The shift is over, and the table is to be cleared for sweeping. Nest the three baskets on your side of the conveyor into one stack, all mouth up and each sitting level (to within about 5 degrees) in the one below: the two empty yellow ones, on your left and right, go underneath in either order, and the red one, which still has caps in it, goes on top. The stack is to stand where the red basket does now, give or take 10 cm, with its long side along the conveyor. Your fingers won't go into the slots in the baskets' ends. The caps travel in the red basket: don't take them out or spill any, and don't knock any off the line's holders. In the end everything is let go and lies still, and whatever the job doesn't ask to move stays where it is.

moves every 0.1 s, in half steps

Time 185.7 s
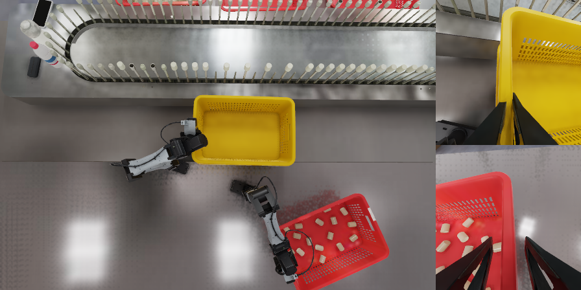C582 R597846137539568438409519464052 L480821315520575564597478495009

R502500502498500502482 L487568497497500517492
R502500502498500502460 L485556497497500517492
R502500502498500502466 L487550497499502516492
R500500500499502504486 L489540496499502515492
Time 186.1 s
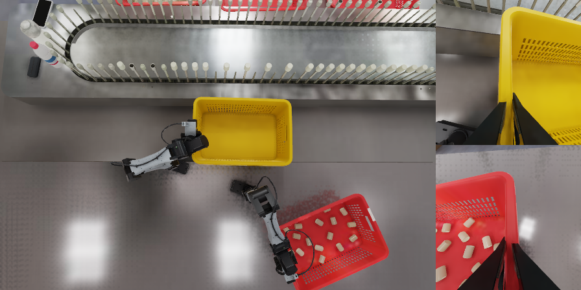C582 R598845137540567438409519463009 L479827315517576563598482496009

R498502500499502504492 L489536496499502515492
R498502500498502502492 L489532498499502515534
R498502500500502502492 L489532498499502515534
L487536498497504517522
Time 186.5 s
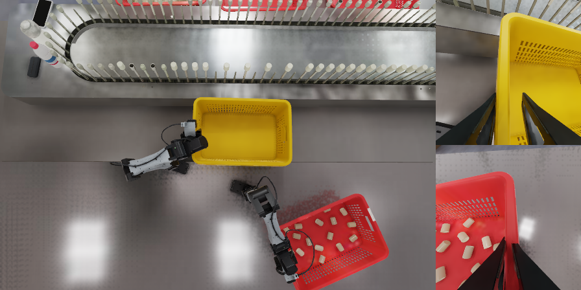C582 R598846137539567437409519463009 L480827315519574564597477497041

L485542499497504523500
L485540499497504523500
L488526500498504519500
R500496500 L490516500498504513500
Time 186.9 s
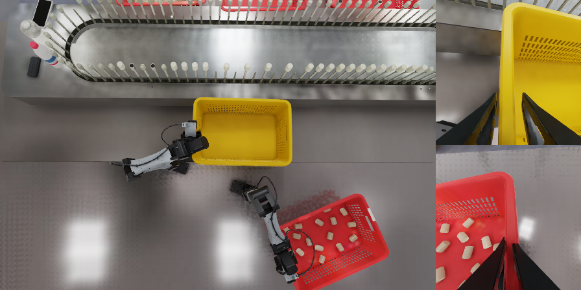C582 R598846137539567437409518464009 L479831314515576563599484496041

R502492500500500498492 L494508501500502508500
R506482501499498494492 L496504501
R512472500496496491492
R521454502495494485492
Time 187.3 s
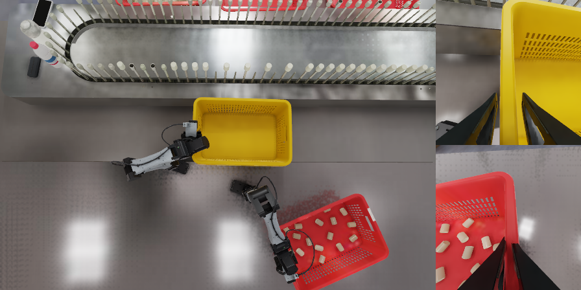C582 R598846137538567437409518464009 L478831314514577563599487495041

R527436503494492481492
R537414509493488477492
R544390515492484473492
R551366528490478471492
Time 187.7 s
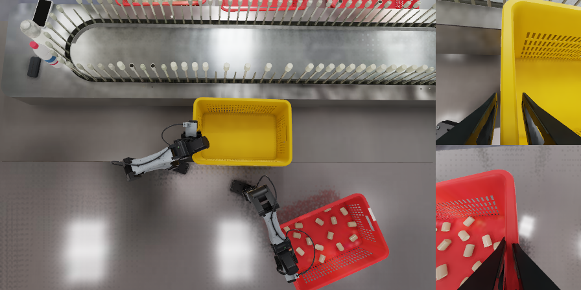C582 R598845139538570439409519464009 L478832314513577563599487495041

R556346535488472472492
R555356528484474471492
R561346528483472467492
R553364522486478464492
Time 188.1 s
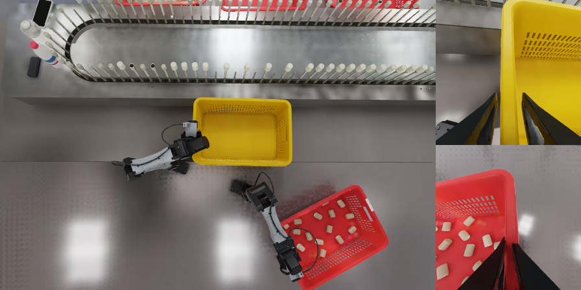C582 R600838144539572443411515457009 L478832314513577563599487495041

R558352533486476462492
R555362528488480460492
R559348539488474460492
R553362532490478459492
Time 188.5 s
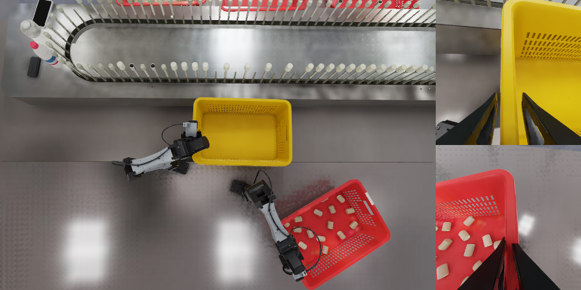C582 R602832147542572445413514453009 L478832314513577563599487495041

R558352543490474461492
R555366538490478461492
R557354550490474461492
R551366541492478459492
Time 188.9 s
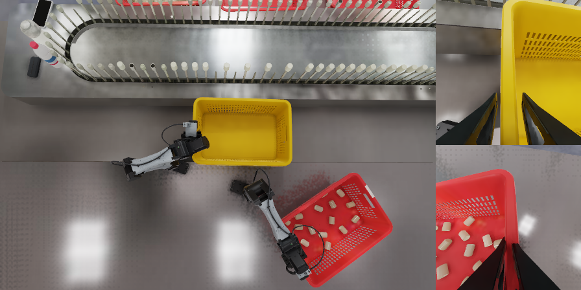C582 R604827151545573448416514448009 L478832314513577563599487495041

R553356550492474459492
R550368543494478458492
R552358557494474460492
R549370549494476460492
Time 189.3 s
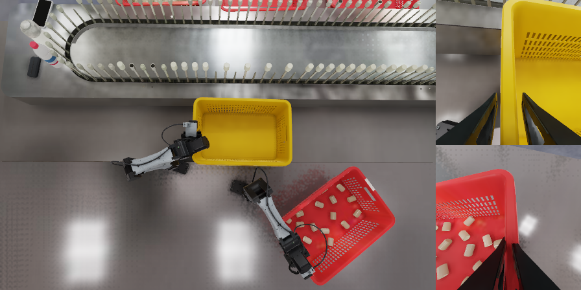C582 R606821155548573451419514443009 L478832314513577563599487495041

R551362561494472462492
R545374552496478462492
R546366564495472464492
R548360576497470466492
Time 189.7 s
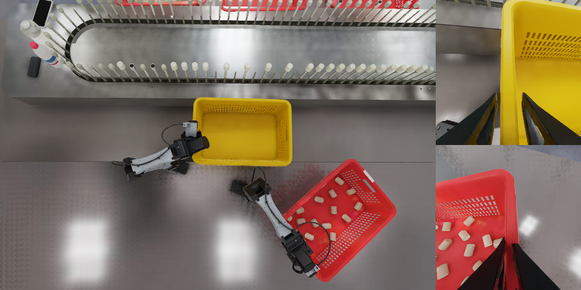C582 R608814160550574454423514438009 L478832314513577563599487495041

R544370566497472466492
R547366570495470464492
R542368577497470468492
R544366585500468469492
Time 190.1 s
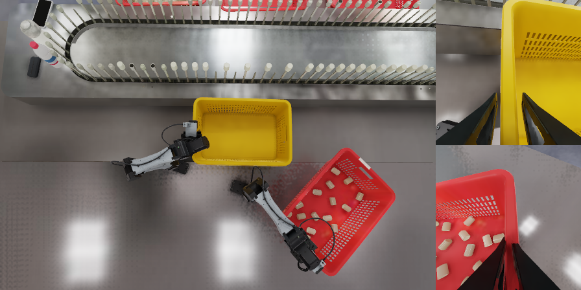C582 R611805167553574459430512430009 L478832314513577563599487495041

R546370585500468469492
R544386575502470469492
R541402569507472472492
R536422556508478472492
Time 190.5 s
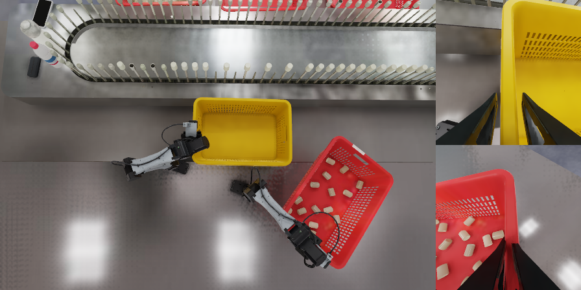C582 R613796174556574463437509423009 L478832314513577563599487495041

R536424554508480470492
R534424554508482470492
R531428551510482469492
R529430551510484471492
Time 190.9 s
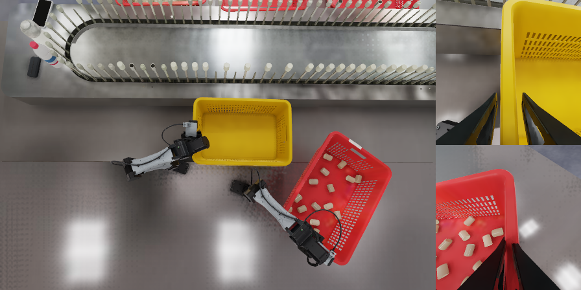C582 R614792178558574466442508419009 L478832314513577563599487495041

R527434550510484471492
R528436549510484471492
R526436548510484471492
R527436550512484471492
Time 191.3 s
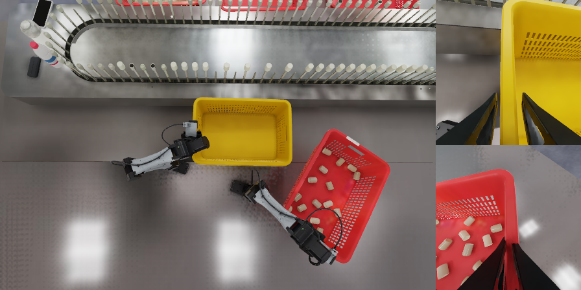C582 R615790180558574467444507417009 L478832314513577563599487495041

R524440548512486471492
R524440548512486471492
R524440548512486471492
R523442544512486471492
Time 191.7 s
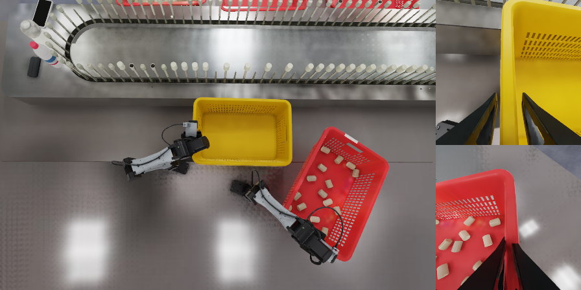C582 R615789181558575468446507416009 L478832314513577563599487495041

R523446540512488471492
R522448538514490471492
R523448540514490471492
R523448540514490471492
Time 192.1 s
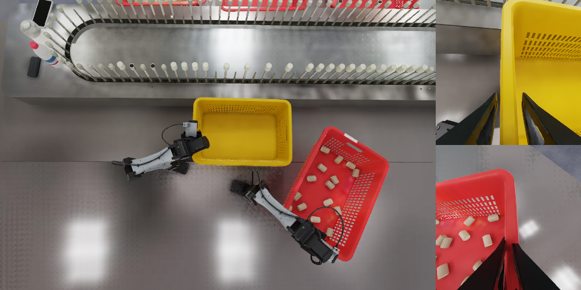C582 R616787182560574468447507416009 L478832314513577563599487495041

R522456538515490472492
R520470537516490476492
R517480533514490481492
R514482528511490485492
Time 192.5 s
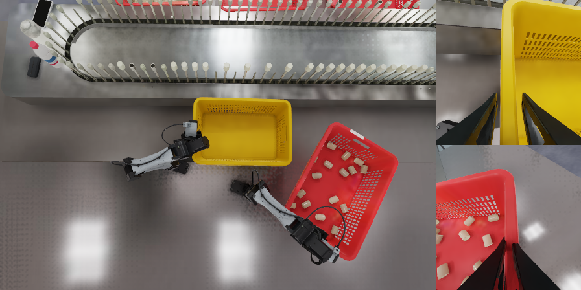C582 R617784184565571472448514416009 L478832314513577563599487495041

R509484523506492489492
R506486517502492491492
R502492510501496494492
R501496504
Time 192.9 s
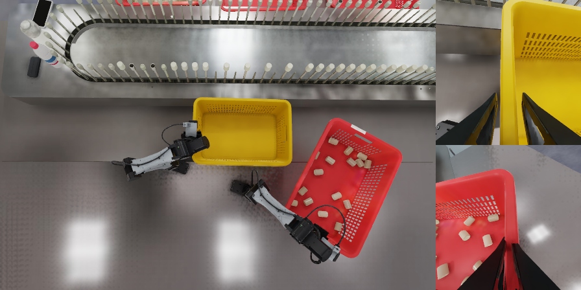C582 R618782187569568475452518414009 L478832314513577563599487495041

hold
R500508498
R499510496
R499510496
R499510496
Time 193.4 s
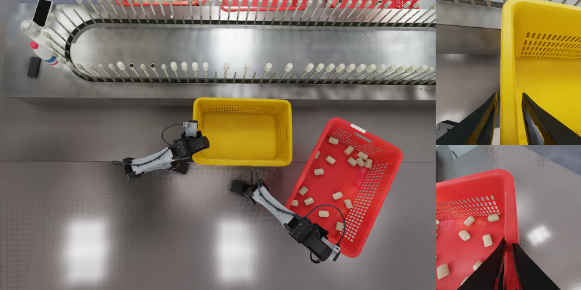C582 R618781187570567476452519414009 L478832314513577563599487495041

R499508496
R499506496
R499504496
R499504496
R499504496
hold
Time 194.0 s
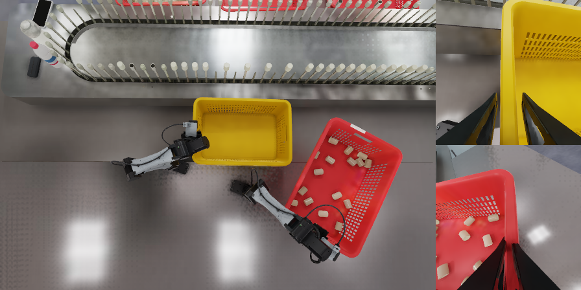C582 R618782187569568476452519414009 L478832314513577563599487495041

hold
hold
hold
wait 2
R503496505500496502492 L498494500500500500526
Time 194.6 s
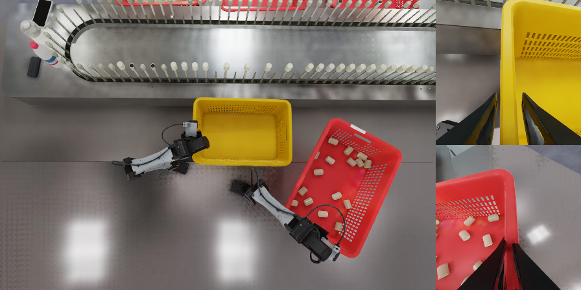C582 R618782187569568475452518414009 L478832314513577563599487495048

R504492511 L496488501500500500526
R507482523502490502492 L496472499500500500513
R512470536502484502492 L494460499
R518464558500474500492 L491440506
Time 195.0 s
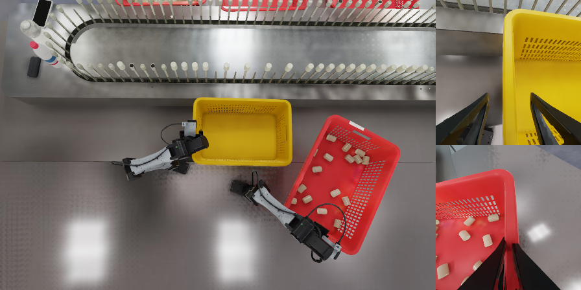C582 R618780190568570479454519413009 L477826314513577563599487495067

R522464577500466498492 L488428511498500502500
R521468583500462498492 L486428511
R520476590499460496492 L479440525495506507500
R521486592499460496492 L469454539492508512500
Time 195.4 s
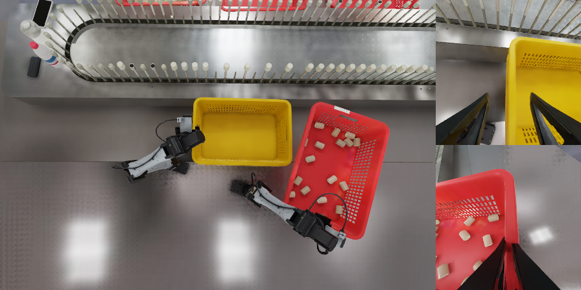C582 R621776203571570490469518407009 L473813318511576564599486500067

R515492593500460498492 L465462546491514516500
R508494596500460498492 L465474548489520517500
R500494600502460498492 L463484550487526517500
R495496603502458498492 L464492552487530515500
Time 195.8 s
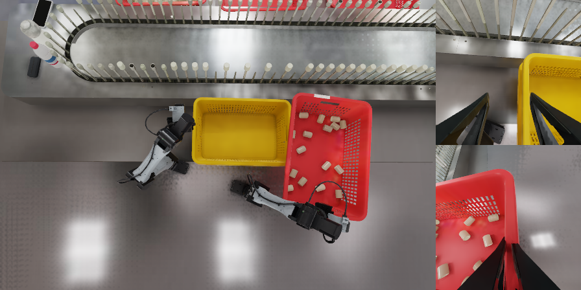C582 R624776217572569504488518402009 L463807328504580560600493502067

R493500604502456498492 L468494553490534512500
R493504604504454499492 L468496552494536509500
R492506602504454499492 L466494552495536507500
R490504600504450499492 L462496553498538502500
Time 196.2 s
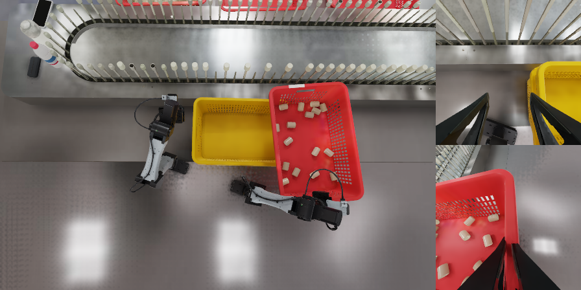C582 R624777231570569518507518402009 L454806336503582557600498498067

R490504600504448499492 L462496555500538500500
R486502599505446497492 L461498551504540499500
R482504600508444498492 L464496552507540496500
R477502599510442498492 L465496548509540496500
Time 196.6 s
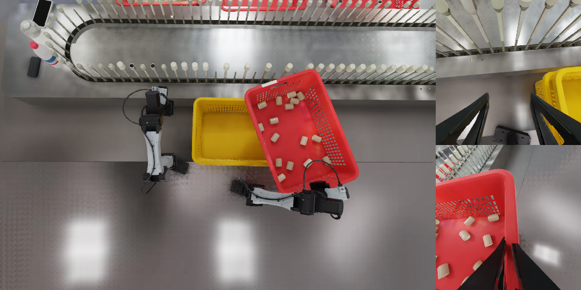C582 R623777247563568538535519408009 L441806346508582556599499488067

R473498599511440496492 L466496544511538496500
R468500601510440498492 L473496538513536495500
R464500601510442498492 L476494533515532493500
R461500598508446498492 L484494530515530493500
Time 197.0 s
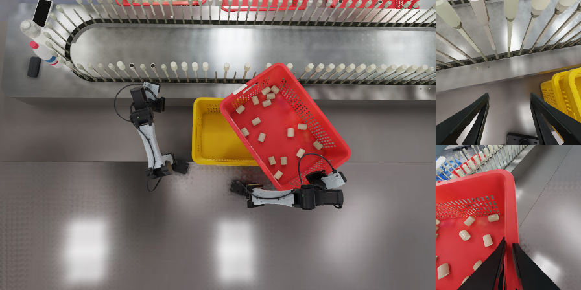C582 R618776261553564556560519422009 L433807352514580558598498479067

R458500594506450501492 L485492528515526493500
R458502592503454504492 L491492524515524493500
R460502592501458504492 L490492522513520493500
R463502587499462504492 L492492520513518493500
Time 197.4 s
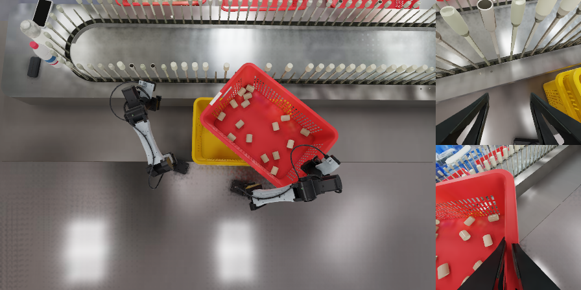C582 R611776276538563567577518439009 L429807354519578560596497472067

R466504584497466505492 L493494518511516496500
R468504582495470505492 L497494515511516496500
R471506579493474507492 L497494515511514496500
R478506580495478507492 L500492512509512494500
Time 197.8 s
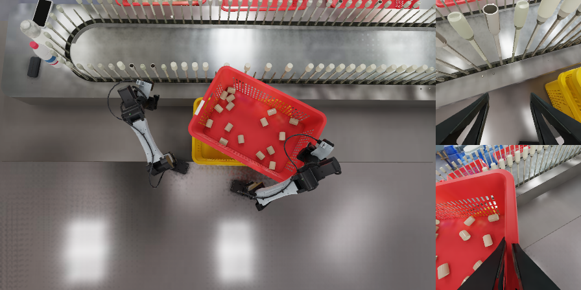C582 R605775291524565572588517456009 L426807356522576562595498469067

R480508582496480509492 L506494509507510494500
R483508575498482509492 L508494509507508494500
R488506572499480506492 L507494507505508495500
R490504563501480506492 L507496507505506495500
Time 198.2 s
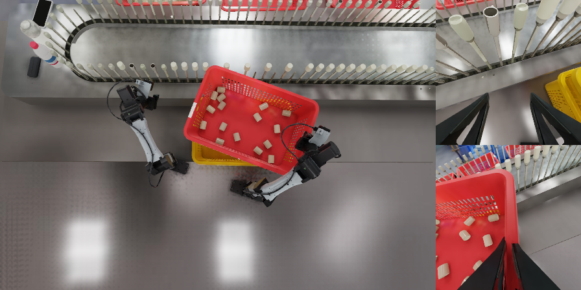C582 R602776303514566574592518466009 L426806356523575562595498468067

R493502555503480504492 L507496507505506495500
R491506547503478505492 L505498505504506497500
R488506541505474505492 L505500503
R485506536507472503492
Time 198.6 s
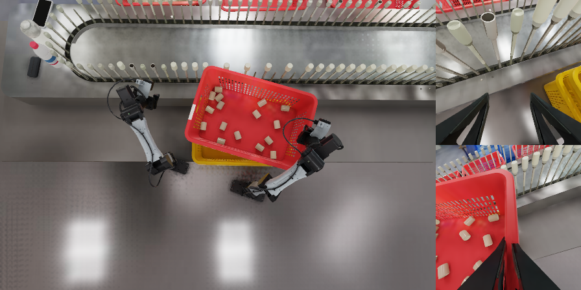C582 R603777309509566575594518472009 L427806357525574563594497466067

R481506528507474503492
R479506525507474503492
R481512526507474503492
R483518526505472505492
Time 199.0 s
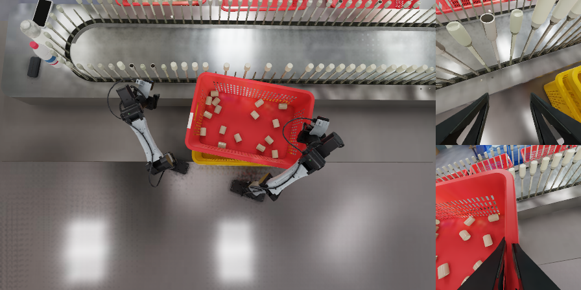C582 R602777311503563577597517482009 L427806357526573563594497465067

R484522524503474505492
R486520519503476505492
R487522517504478507492
R491520514502484508492
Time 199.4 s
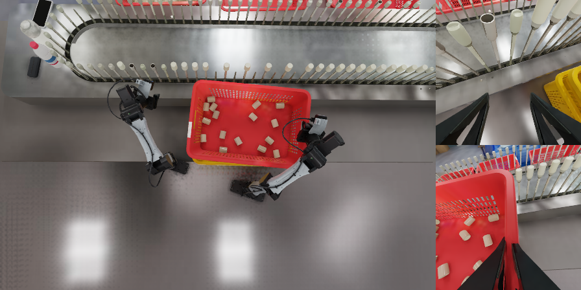C582 R601779314497562579598515492009 L427806357526573563594497465067

R490518512500488508492
R492514510500492508492
R493514507500492510492
R493514507498494511492
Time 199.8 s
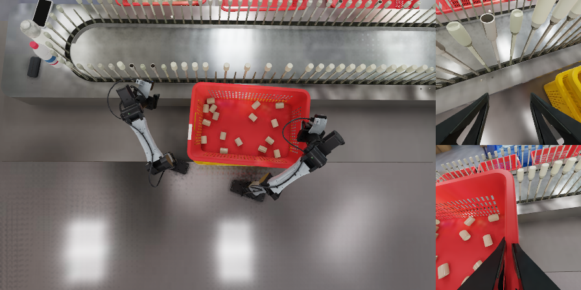C582 R601779314496561579599515494009 L427806357526573563594497465067

R491514506498494511492
R493512506498494509492
R495510503499496506492
R496504501
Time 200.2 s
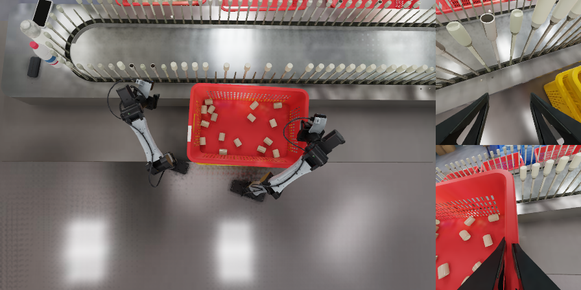C582 R600781315492561579598518496009 L427806357526573563594497465067

hold
hold
hold
hold
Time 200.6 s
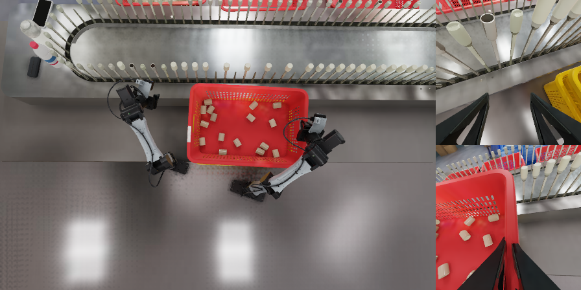C582 R600781315491561579598519497009 L427806357526573563594497465067

hold
hold
hold
hold
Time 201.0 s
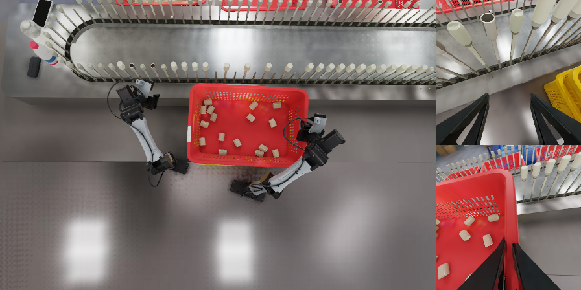C582 R600781315491561579598519497009 L427806357526574563594497465067

R498504500498498500492
R498510500
R501522504496496503492
R501534506495494505492
R500548512492494502492
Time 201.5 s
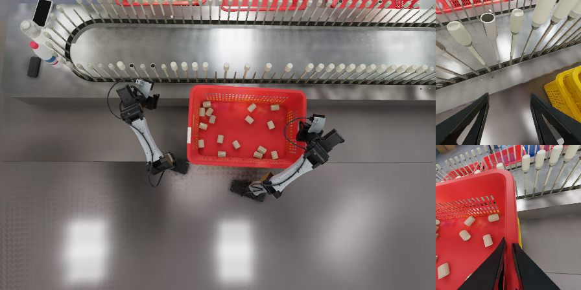C582 R600785315488564576597523497010 L427806357526574563594497465067

R502562518489494498492
R499546515491496496492
R495532505493498493492
R496520503498500490492
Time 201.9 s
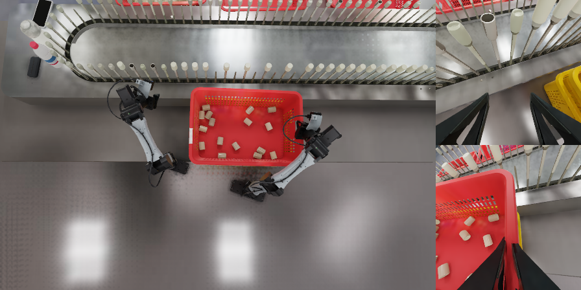C582 R600796318483568571597526498010 L427806357526574563594497465067

R496522503498500488492
R496520501495500487492
R498514500495500487492
R500510500497500484492
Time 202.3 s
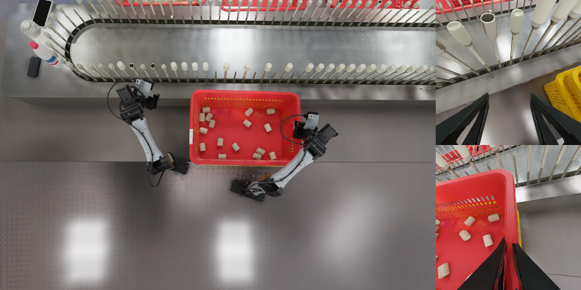C582 R600803319484571568597524498010 L427806357526574563594497465067

R504506499499502484492
R506504499500502482492
R507502496500502482492
R507502496498500482492
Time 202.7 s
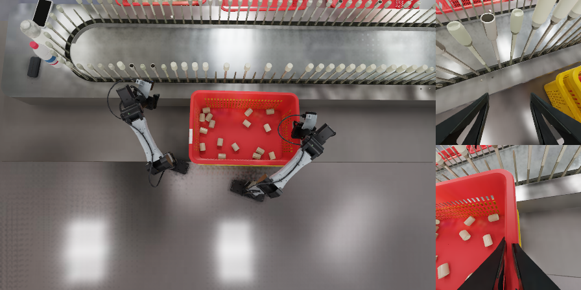C582 R599805320485571568597522497009 L427806357526574563594497465067

R509500496499500484492
R509498496499500484492
R509498496497500484534
R509498496497500484534
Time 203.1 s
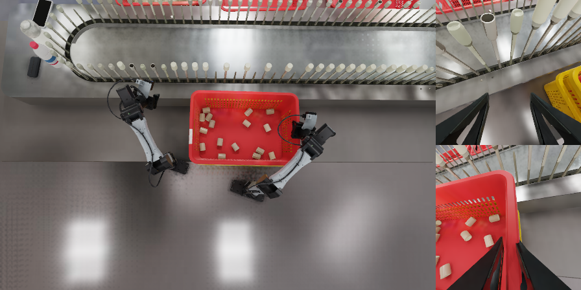C582 R599805320484570569597525497031 L427806357526574563594497465067

R511500496496500480523
R517504492495498476500
R521506492495500475500
R523508493493500477500
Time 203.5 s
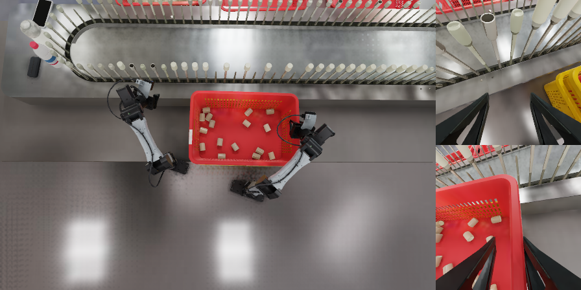C582 R598803320485570570597523498042 L427806357526574563594497465067

R522508489492502481526
R520502488495502487526
R518488478498502492513
R518476468503504495500
